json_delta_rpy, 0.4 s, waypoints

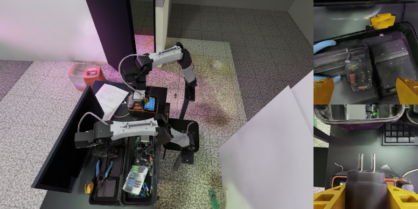R 311 70 215, -4 46 -89, 100 10 0, 38. L 458 342 197, 29 -9 -95, -9 -99 7, 67. Camera 154 534 985, 7 -51 -86, -99 -14 0

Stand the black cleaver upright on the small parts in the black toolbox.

{"right": {"position": {"x": 3.5, "y": 2.4, "z": -6.3}, "rotation": {"roll": -0.5, "pitch": 0.5, "yaw": -0.7}, "grip": 0.00}, "left": {"position": {"x": 12.6, "y": 4.4, "z": -2.1}, "rotation": {"roll": 1.7, "pitch": -0.1, "yaw": 9.3}, "grip": 0.70}}
